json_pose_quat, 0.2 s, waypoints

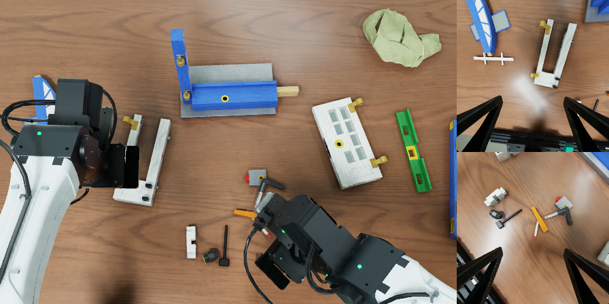R 176 -51 86, 33 36 -87, 76 -65 2, 91. L 276 252 142, 20 7 -98, 2 -100 -7, 91. Camera 34 36 901, 34 0 -94, 0 -100 0
{"right": {"position": [0.176, -0.051, 0.086], "rotation": [0.099, -0.878, -0.407, -0.232], "gripper": 0.091}, "left": {"position": [0.276, 0.252, 0.142], "rotation": [0.035, -0.994, -0.004, -0.101], "gripper": 0.091}}

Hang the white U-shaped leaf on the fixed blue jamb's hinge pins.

{"right": {"position": [0.181, -0.038, 0.099], "rotation": [0.116, -0.867, -0.418, -0.245]}, "left": {"position": [0.302, 0.233, 0.122], "rotation": [0.023, -0.999, 0.038, -0.032]}}
